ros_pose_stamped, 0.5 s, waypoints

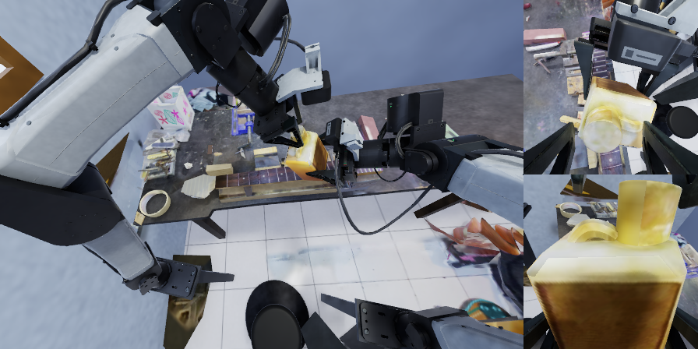R 308 -64 214, 14 89 -43, 97 -4 23, 81. L 311 -16 295, 9 -61 -78, -99 -11 -2, 59. Camera 46 -13 564, 49 16 -86, 18 -98 -8
right_pose: {position: {x: 0.3084, y: -0.0641, z: 0.2136}, orientation: {x: -0.565, y: -0.627, z: -0.449, w: 0.292}}
right_gripper: {position: 0.0810}
left_pose: {position: {x: 0.3109, y: -0.0158, z: 0.2952}, orientation: {x: 0.701, y: -0.633, z: 0.253, w: 0.211}}
left_gripper: {position: 0.0593}

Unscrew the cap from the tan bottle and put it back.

right_pose: {position: {x: 0.3060, y: -0.0620, z: 0.2138}, orientation: {x: -0.569, y: -0.619, z: -0.448, w: 0.303}}
right_gripper: {position: 0.0663}
left_pose: {position: {x: 0.3073, y: 0.0039, z: 0.3052}, orientation: {x: 0.713, y: -0.624, z: 0.254, w: 0.194}}
left_gripper: {position: 0.0596}
